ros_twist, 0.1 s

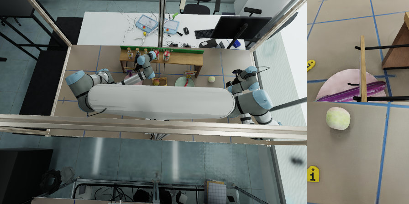R 354 -744 226, -5 3 -100, 10 -99 -4, 88. L 527 263 204, -10 64 -76, 99 -2 -15, 7. Camera -233 23 1540, 29 2 -96, 4 -100 -1

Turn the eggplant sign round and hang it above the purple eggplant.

right_twist: {linear: {x: 0.000, y: 0.000, z: 0.000}, angular: {x: 0.00, y: 0.00, z: 0.00}}
right_gripper: {position: 0.088}
left_twist: {linear: {x: 0.021, y: -0.003, z: -0.005}, angular: {x: 0.02, y: -0.16, z: 0.00}}
left_gripper: {position: 0.000}
